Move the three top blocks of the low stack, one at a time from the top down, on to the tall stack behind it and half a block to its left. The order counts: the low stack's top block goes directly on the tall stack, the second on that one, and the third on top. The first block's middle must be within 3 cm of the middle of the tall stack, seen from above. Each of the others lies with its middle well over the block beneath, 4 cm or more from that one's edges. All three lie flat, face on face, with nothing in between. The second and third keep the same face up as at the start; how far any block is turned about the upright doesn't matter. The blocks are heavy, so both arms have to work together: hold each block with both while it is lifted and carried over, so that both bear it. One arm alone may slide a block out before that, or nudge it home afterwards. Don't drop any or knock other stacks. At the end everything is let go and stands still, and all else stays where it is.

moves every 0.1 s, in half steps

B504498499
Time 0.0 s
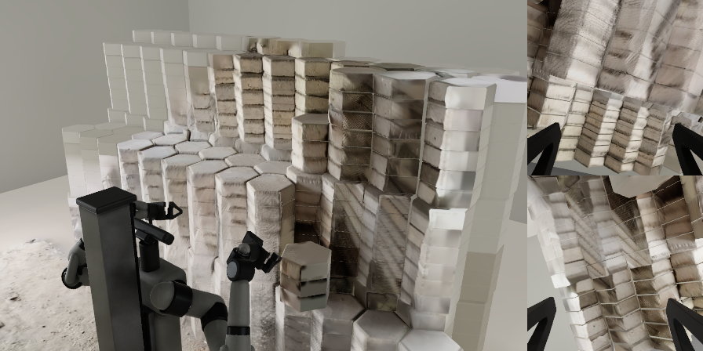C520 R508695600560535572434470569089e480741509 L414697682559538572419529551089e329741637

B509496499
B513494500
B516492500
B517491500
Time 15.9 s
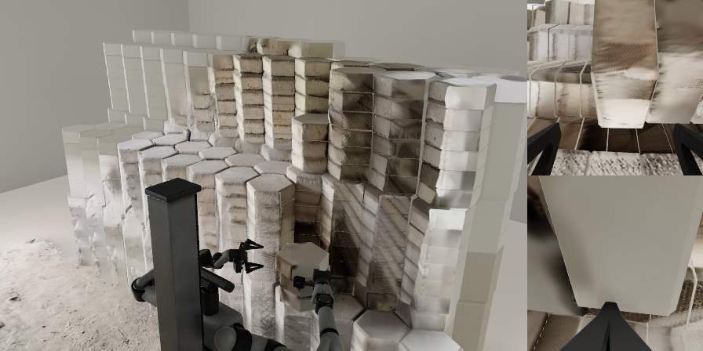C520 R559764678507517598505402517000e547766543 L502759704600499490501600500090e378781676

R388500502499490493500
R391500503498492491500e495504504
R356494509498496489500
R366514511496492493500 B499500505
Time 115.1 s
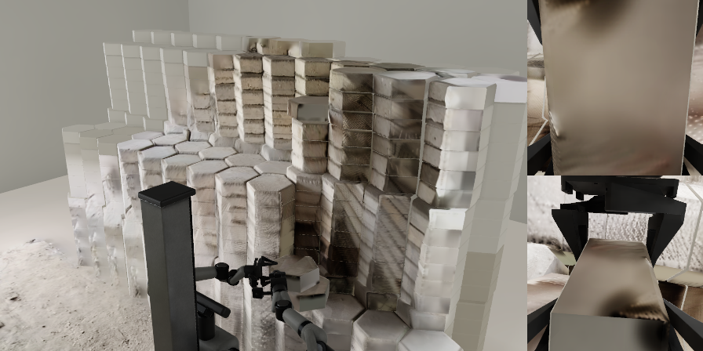C520 R515778692493511599490401510075e547771563 L518779708599494491506600495073e392781682

R491404492525496486490 L486382499517498477490
R489404491525496486490 L485382497516498476490
R488406492525496486490 L485382497516498476490
R488406492525496486490 L486382499518498474490
R489406491525496486490 L485382497518498474490
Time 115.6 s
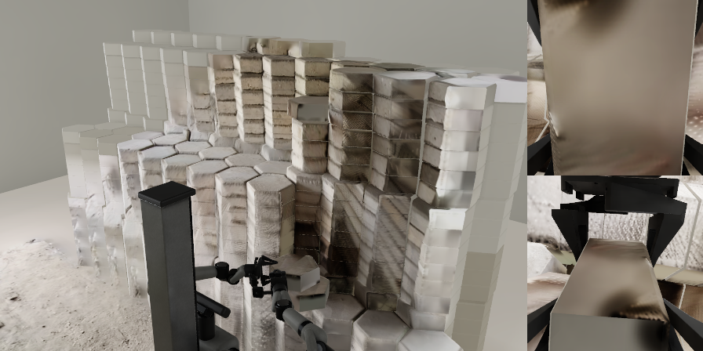C520 R516777692493510599490401509075e547771563 L518778708599494491506600496073e392781682

R488410492524496485490 L485392497515500477490
R488420492522496486490 L484404500510500478490
R489432493519496489490 L484412500509498479490
R489444493516496491490 L486424502507498481490
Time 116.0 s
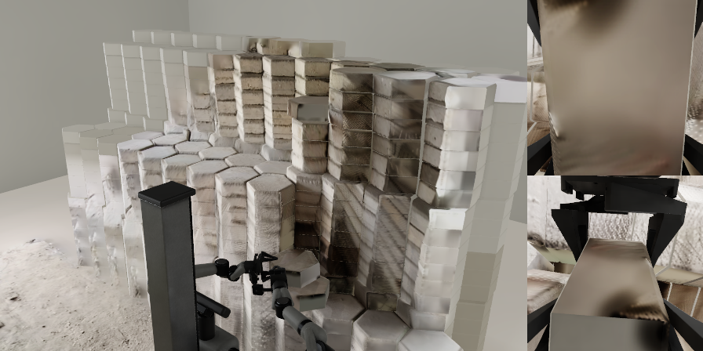C520 R516773692493507600487401506075e547770562 L518773708599491491509600500074e392780682

R490450495515496493490 L486432499506500482490
R492454494513498494490 L487434500507500484490
R492456494513498494490 L487434500507500484490
R495444494515498495490 L489420499507500486490
R496432493516498500490 L489408499508500491490
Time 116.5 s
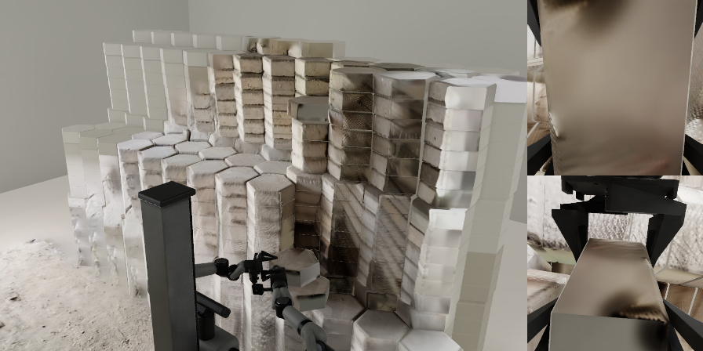C520 R515771692493505600487401504075e547770562 L518771708599492491508600500074e392779682

R498422491515498503490 L490396498509500492490
R499420490515498503490 L487394498509500489490
R495414488514498501490 L485388495508500488490
R494410487513498500490 L481382493505500488490
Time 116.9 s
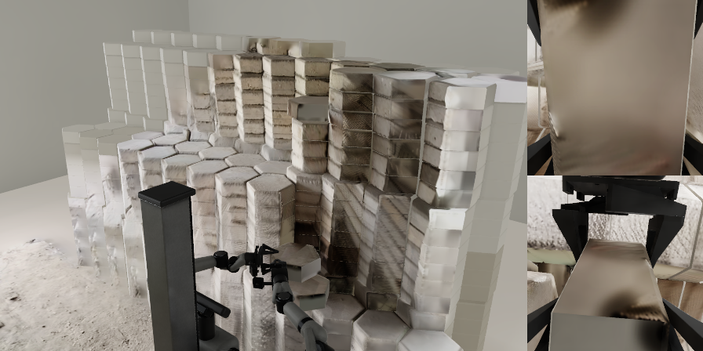C520 R516763691492503600491400503075e546768561 L518764707599497490503600502074e392776681

R490398482513498500490 L477372488505498485490
R486390480513498497490 L474364488507498484490
R486386480513500497490 L473360484507500481490
R487388479513500497490 L473360484506500482490
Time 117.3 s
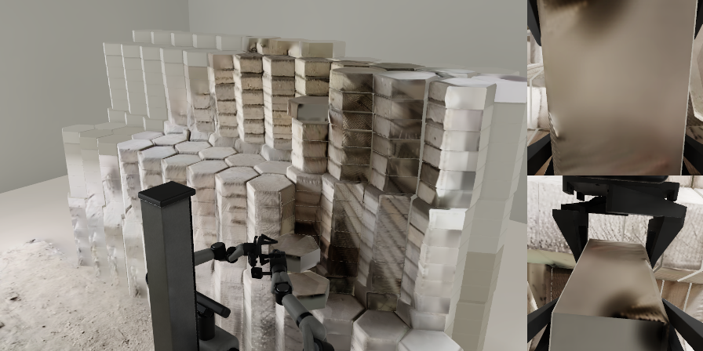C520 R514750689492503600491400502075e545765560 L517750706600497490503600502074e392772680

R487392479512498498490 L473364484507500484490
R486394480512498498490 L473368484507500484490
R485392479512498498490 L470368483506500482490
R486392478512500498490 L472366482504500483490
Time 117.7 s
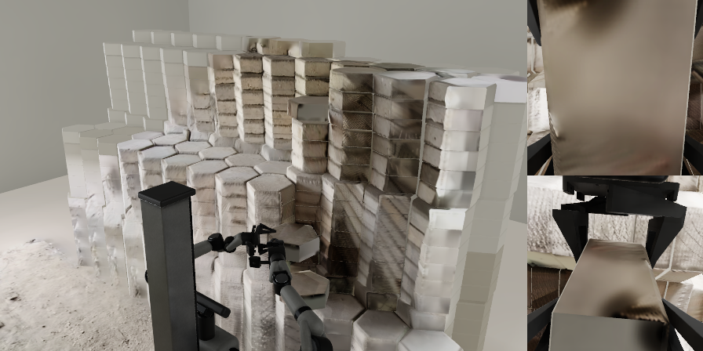C520 R513737687492502600490400502075e543760560 L515737704599497490503600502074e392768679

R486396478512498498490 L472370482505500485490
R487400479512498498490 L473374484504500483490
R487418482510498499490 L473392487504500483490
R490434485510498499490 L474408488504500483490
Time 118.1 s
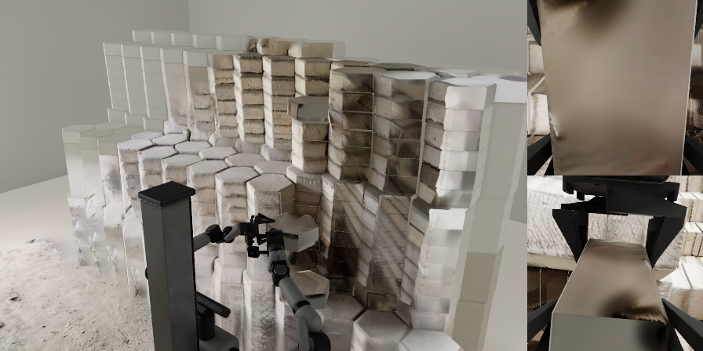C520 R511726686493501600490401501075e541757560 L514726702599497490503600503074e393764678

R492452488510498499490 L477428491503500485490
R494462490508498501490 L479438494503500485490
R494466490508498501490 L479442494503500485490
R494466490508498501490 L479442494503500485490
R494466490508498501490 L479442494503500485490
R495466488508498501490 L479442494503500485490
R494466490508498501490 L479442494503500485490
R494466490508498501490 L479442494503500485490
R494452490508498501490e497482497 L479426494503500485490e497480497
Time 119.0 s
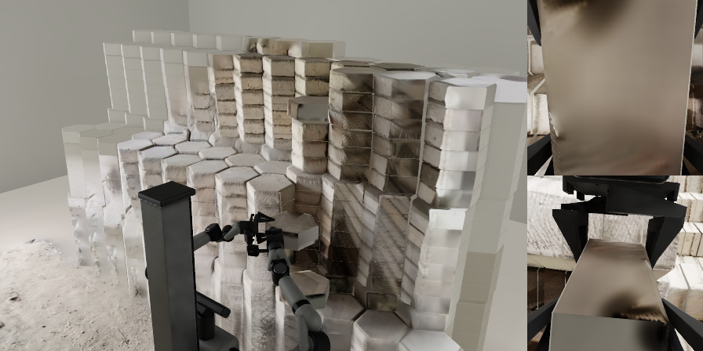C520 R511724686492501600490401500075e541756560 L514724702600497490503600503074e393763678

R495438488508498501490e497468497 L479414494503500485490e497466497
R494426490509498498490e499460498 L479400491504500483490e497458497
R491420487510498497490e504456499 L475394490506500482490e494458500
R492418488512498498490e506448498 L477394491506500482490e494452502
